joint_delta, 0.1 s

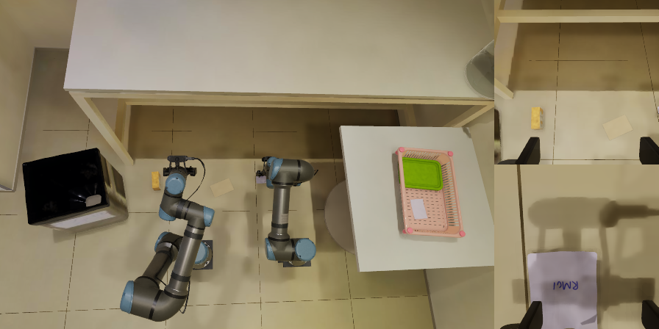R joints 87 -22 104 -170 -89 -4, 556 -174 38, 1 0 -100, 1 -100 0, 88. L joints 72 -127 111 -102 -80 -16, 376 351 797, 51 1 -86, 1 -100 -1, 88. Camera -122 195 2373, 31 -10 -95, -3 -100 9

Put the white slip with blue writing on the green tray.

R500501501499500500500
